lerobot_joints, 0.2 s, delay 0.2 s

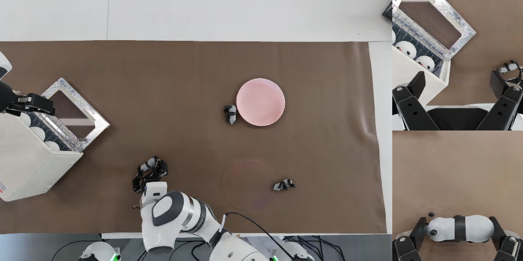R joints 53 28 5 -110 -89 153 99, 411 184 28, 66 27 -70, 54 -82 19, 80. L joints -5 3 2 -91 -2 89 1, 556 413 325, -9 -2 -100, -1 -100 2, 88. Camera 448 -7 879, 11 0 -99, 0 -100 0
{"right_j1.pos": 52.9, "right_j2.pos": 28.2, "right_j3.pos": 4.8, "right_j4.pos": -109.8, "right_j5.pos": -89.4, "right_j6.pos": 152.6, "right_j7.pos": 98.9, "right_grip.pos": 91, "left_j1.pos": -4.8, "left_j2.pos": 3.1, "left_j3.pos": 1.5, "left_j4.pos": -90.8, "left_j5.pos": -1.6, "left_j6.pos": 89.4, "left_j7.pos": 0.7, "left_grip.pos": 100}

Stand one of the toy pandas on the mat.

{"right_j1.pos": 53.4, "right_j2.pos": 29.5, "right_j3.pos": 5.0, "right_j4.pos": -109.1, "right_j5.pos": -91.9, "right_j6.pos": 154.2, "right_j7.pos": 101.3, "right_grip.pos": 45, "left_j1.pos": -4.8, "left_j2.pos": 3.1, "left_j3.pos": 1.5, "left_j4.pos": -90.8, "left_j5.pos": -1.6, "left_j6.pos": 89.4, "left_j7.pos": 0.7, "left_grip.pos": 100}
